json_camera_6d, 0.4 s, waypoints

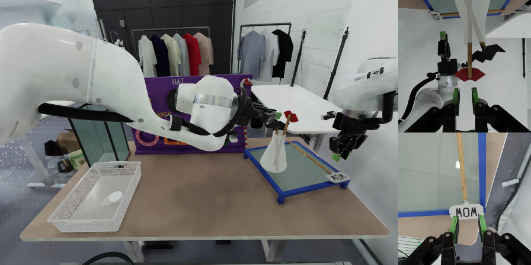R 533 91 665, 4 87 48, 97 -14 18, 32. L 261 -64 608, 94 12 32, -22 -49 84, 19. Camera 558, -4 -87 -48
{"right": {"position": [0.533, 0.091, 0.665], "rotation": [-0.228, -0.465, 0.856, 0.973, -0.141, 0.182], "gripper": 0.032}, "left": {"position": [0.261, -0.064, 0.608], "rotation": [-0.255, 0.862, 0.437, -0.223, -0.493, 0.841], "gripper": 0.019}}

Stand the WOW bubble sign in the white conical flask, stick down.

{"right": {"position": [0.522, 0.088, 0.686], "rotation": [-0.226, -0.466, 0.855, 0.974, -0.138, 0.182], "gripper": 0.032}, "left": {"position": [0.261, -0.064, 0.608], "rotation": [-0.255, 0.862, 0.438, -0.224, -0.493, 0.841], "gripper": 0.020}}
